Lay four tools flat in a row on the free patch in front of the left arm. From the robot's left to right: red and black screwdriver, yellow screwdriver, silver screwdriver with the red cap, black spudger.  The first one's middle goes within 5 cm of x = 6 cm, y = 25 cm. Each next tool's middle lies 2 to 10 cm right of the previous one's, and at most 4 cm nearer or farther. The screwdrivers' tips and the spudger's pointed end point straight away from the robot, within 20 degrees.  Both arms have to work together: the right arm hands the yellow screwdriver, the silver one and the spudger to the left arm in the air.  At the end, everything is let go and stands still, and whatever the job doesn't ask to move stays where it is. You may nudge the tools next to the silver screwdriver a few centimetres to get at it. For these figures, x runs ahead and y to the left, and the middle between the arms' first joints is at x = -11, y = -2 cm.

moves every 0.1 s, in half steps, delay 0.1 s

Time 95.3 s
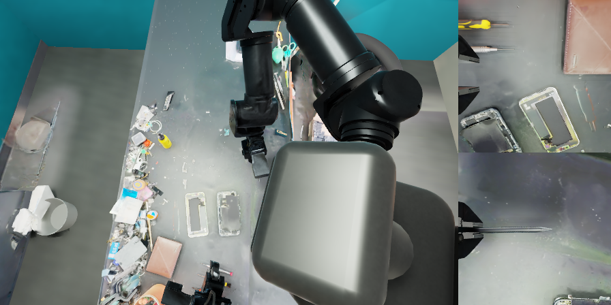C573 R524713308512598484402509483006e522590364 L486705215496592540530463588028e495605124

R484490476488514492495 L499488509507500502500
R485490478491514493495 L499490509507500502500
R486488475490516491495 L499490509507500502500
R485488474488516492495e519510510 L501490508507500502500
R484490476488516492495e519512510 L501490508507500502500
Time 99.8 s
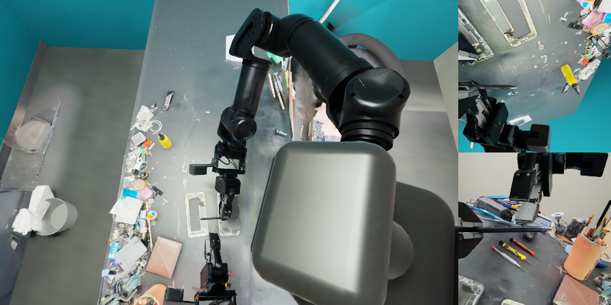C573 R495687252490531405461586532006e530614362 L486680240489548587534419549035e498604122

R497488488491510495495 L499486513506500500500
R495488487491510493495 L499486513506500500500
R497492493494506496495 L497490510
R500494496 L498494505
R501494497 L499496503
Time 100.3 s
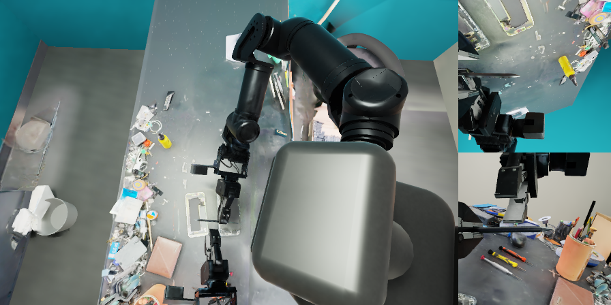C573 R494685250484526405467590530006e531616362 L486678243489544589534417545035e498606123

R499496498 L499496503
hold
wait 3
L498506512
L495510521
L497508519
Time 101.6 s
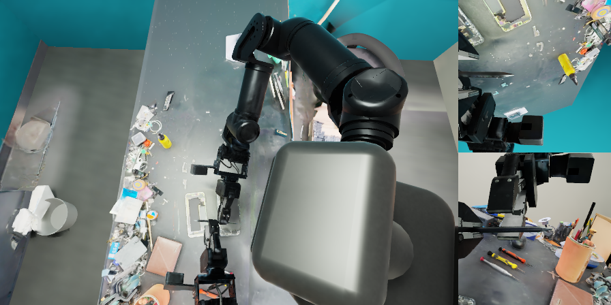C573 R494685250484525405467590529006e531616362 L485680250489543589534417545035e495614127

L497510514498500501485
L497506510500500500470
L500502504500500500478
L498502501500500500489
L501500502500500500495
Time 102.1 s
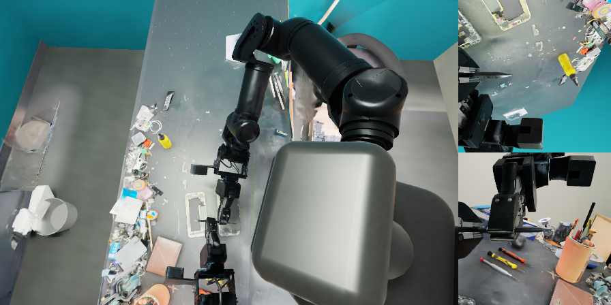C573 R494685250484525405467590529006e531616362 L485682252488544589534418545006e494616128

R500500500500500500525 L500500500500500500495
R502500499500500500525 L500500500500500500495
R503498507500500500521 L501496491493500498495
R504496516500500500507 L503492481484500498495
R503494525502500499508 L500500474478502498495
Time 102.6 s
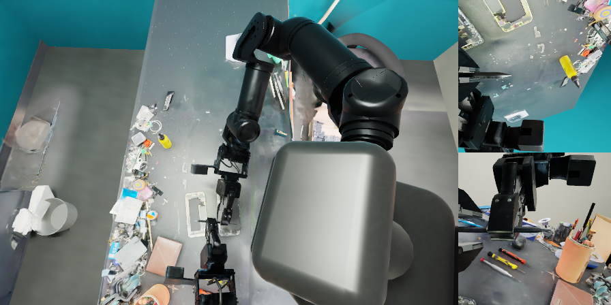C573 R494684250484525405467590529029e532616363 L485682251489547587533419548006e494615128

R503492529502500499506 L500510474476502499495
R504492531 L498514473476500499495
R502496521 L500508483485500500495
R502494516500500500522 L499512486487500499495
R505490517500500500522 L500520483482500498495
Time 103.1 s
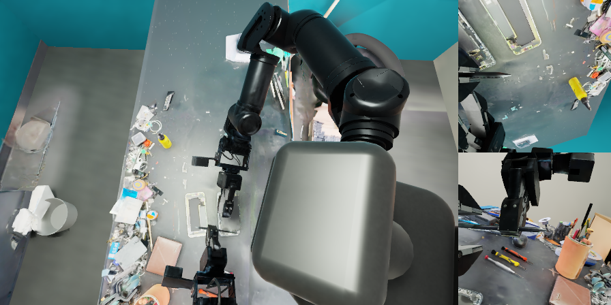C573 R495682256484526405467590530038e536612365 L486684246490563577532429562006e494611126

R504490522500500500515 L500522483482500498495
R503490523 L500522485484500498495
R500494517 L499518487487500499495
R502492516501500502522 L499518487487500499495
R505490517500500500522 L500522483484500498495
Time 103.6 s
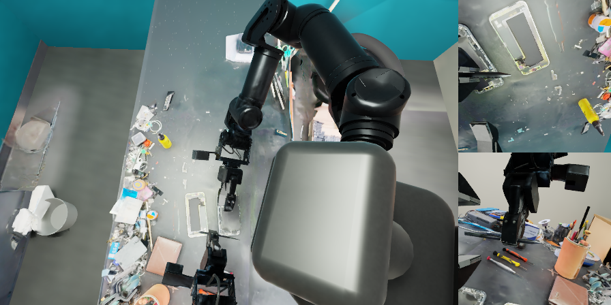C573 R496680260484525405467590529059e539609367 L486689242491573567531438572006e493612127

R504490522502500499515 L499526481481502497495
R503488523 L498526484480502499495
R500490517 L496518489487500501495
R501492514500500500522 L499518487488500498495
R504490516500500500522 L501524480481500497495
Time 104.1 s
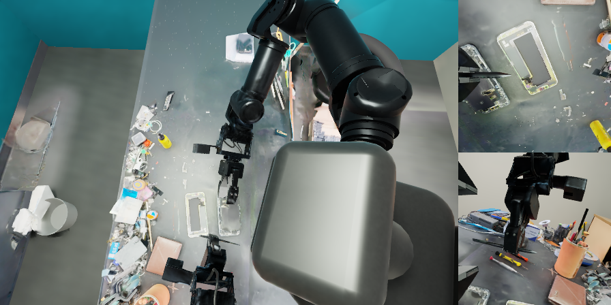C573 R496677264485526405467590530080e542606369 L486695238493582556531448580006e491614129

R504490520500500500516 L502524482481500497495
R502490521 L500524485482500498495
R502492516 L501520487487500499495
R501494513501500502507 L503520486486500497495
R502496510501500502507 L503524481481500497495
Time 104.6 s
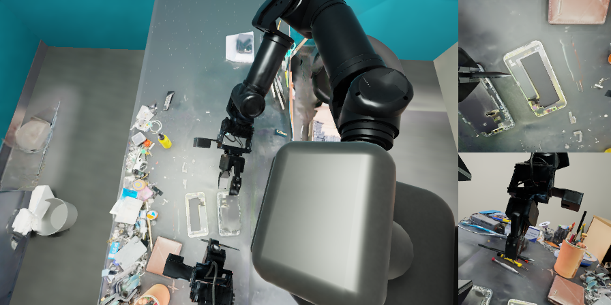C573 R497675268485526405467590529100e545604371 L486700234494590543530460587006e489617132

R501496508500500500506 L502526482482502498495
R503496507 L503526481482502498495e501522513
R502498506 L503520486486500497495e503518507
R501500504 L504520488488498496495
L502524482484500498495
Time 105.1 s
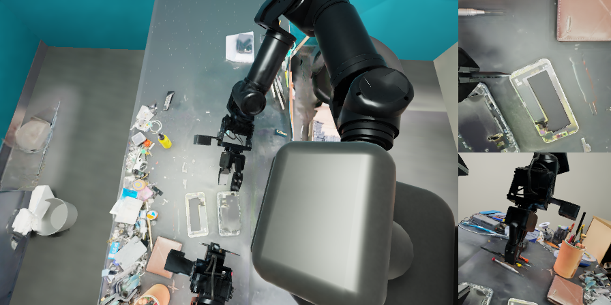C573 R497674270485526405467590529106e547603371 L486706230496595530530473591006e488622135

L503526480481500497495
L503526481481500497495
L503520486487502499495
L504520488487502499495
L502522484484500498495
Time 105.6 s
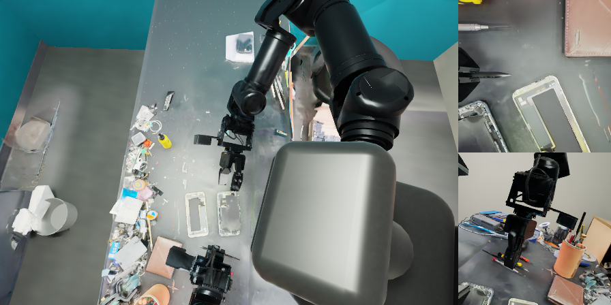C573 R497674270485526405467590529106e547603371 L486711226497599516530485594006e487625138

L505522485486500497495
L502520484486500497495
L503518486488500496495
L502516488490500497495
L503516490493500498495
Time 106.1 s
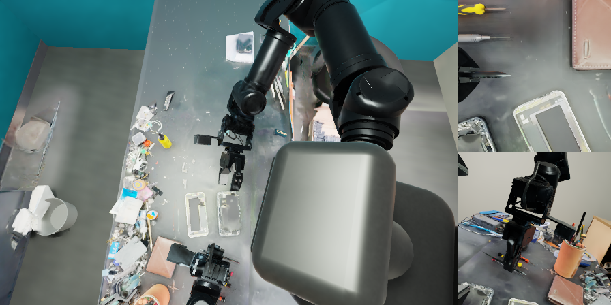C573 R497674270485526405467590529106e547603371 L486716223499600505529496595006e486629141

L502516495
L502516495
L504514494496502500495
L506514493
L505512496
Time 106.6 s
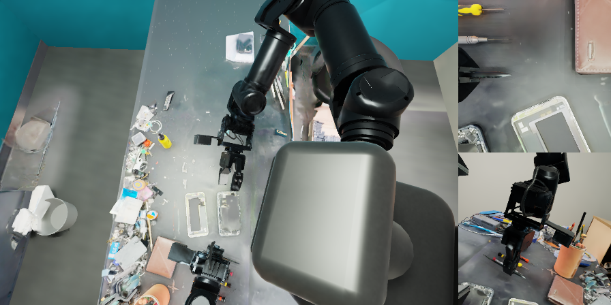C573 R497674270485526405467590529106e547603371 L486719222500600502530499595006e486630143

L502512495
L504514494
L504512494497500499495
L507512495
L505512496
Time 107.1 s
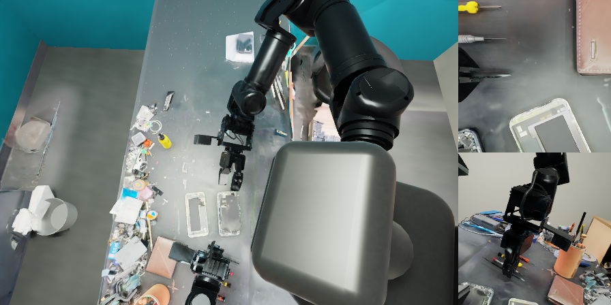C573 R497674270485526405467590529106e547603371 L486721222500600501530499595006e486631144

L505514496
L503514497
L505512496
L505510496
L505506496
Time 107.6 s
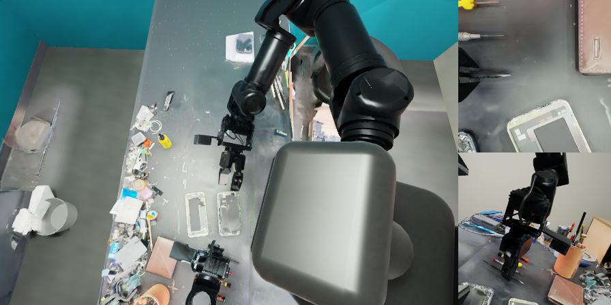C573 R497674270485526405467590529106e547603371 L486723222500600501530499595006e486632145

L505504496
L505504496
L505504496
L503502497
hold
L501500497500500500516
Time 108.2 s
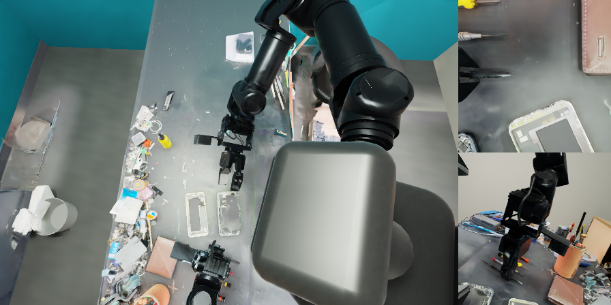C573 R497674270485526405467590529106e547603371 L487724222500600500530500595006e486632145

L499500498500500500516
L499496498500500500517
L500492500500500500508
L500476500500500500506
L497460499
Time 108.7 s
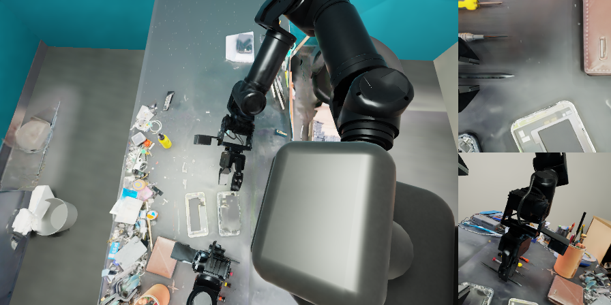C573 R497674270485526405467590529106e547603371 L488723221500600500530500595024e486631144

L491430488501498502530
L490406476501498502529
L487398462501500502540
L486400454501500502540
L487424462501500504540
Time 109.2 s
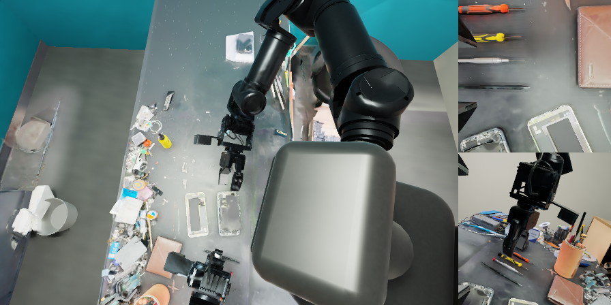C573 R497674270485526405467590529106e547603371 L488704215501600500530500595069e486621136

L489448477501500504529
L496474489500500500515
L495490498501500502506
L496496501
L496496501
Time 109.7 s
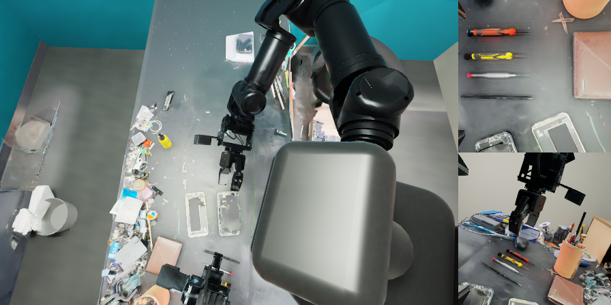C573 R497674270485526405467590529106e547603371 L486695210500600500530500595106e488613130

L496498501
L496498501
hold
hold
hold
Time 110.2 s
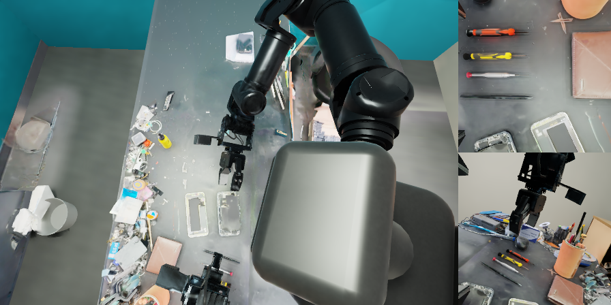C573 R497674270485526405467590529106e547603371 L486695210500600500530500595106e488612130

hold
hold
hold
hold
hold
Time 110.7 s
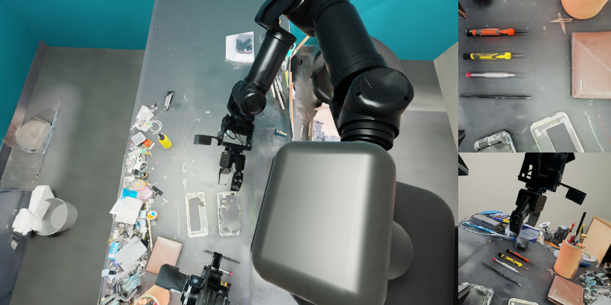C573 R497674270485526405467590529106e547603371 L486695210500600500530500595106e488612130

hold
hold
hold
hold
hold
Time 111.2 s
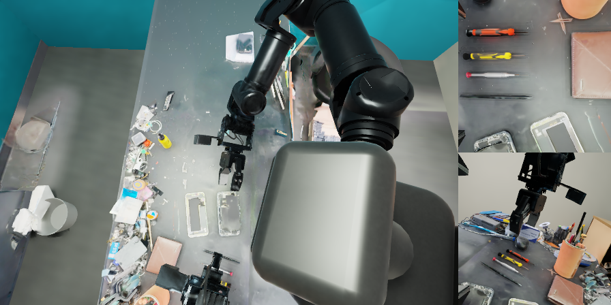C573 R497674270485526405467590529106e547603371 L486695210500600500530500595106e488612130

done
